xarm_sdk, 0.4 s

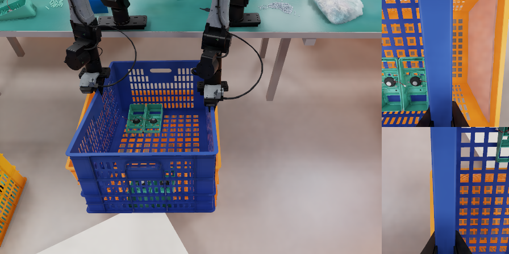R -399 -115 -75, -39 0 -92, 1 100 0, 12. L -272 309 -109, -24 1 -97, 2 100 0, 12. Camera -1089 -42 704, 62 0 -79, -2 -100 -2
right.set_servo_cartesian([-398.7, -115.4, -75.2, -179.8, -23.1, 179.2])
right.set_gripper_position(104)
left.set_servo_cartesian([-271.5, 308.7, -109.5, 179.9, -14.0, 179.0])
left.set_gripper_position(105)

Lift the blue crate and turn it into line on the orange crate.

right.set_servo_cartesian([-437.0, -111.7, -55.8, -180.2, -17.1, 179.4])
right.set_gripper_position(0)
left.set_servo_cartesian([-304.4, 307.5, -74.5, 179.0, -8.3, 179.6])
left.set_gripper_position(0)
